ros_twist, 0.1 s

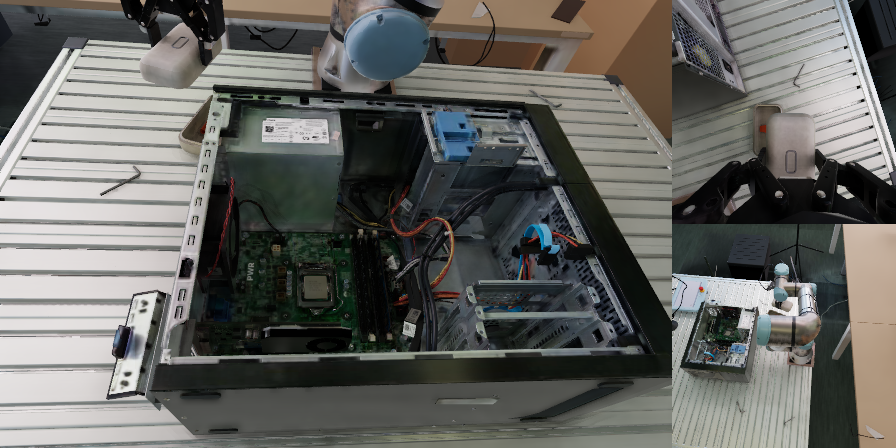R 151 -290 124, -1 0 -100, -32 -95 0, 76. Camera 735 -123 484, -59 11 -80, 5 99 10

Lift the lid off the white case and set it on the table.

twist: {linear: {x: -0.083, y: -0.100, z: -0.135}, angular: {x: 0.00, y: 0.00, z: 0.00}}
gripper: {position: 0.065}
